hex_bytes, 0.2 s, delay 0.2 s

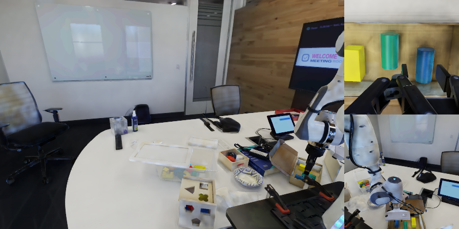R 753 597 753, 1 100 1, -69 1 -72, 44. Camera 670, 1 35 94, 100 -2 0

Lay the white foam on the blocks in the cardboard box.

87A6C070D7F5808A8080E
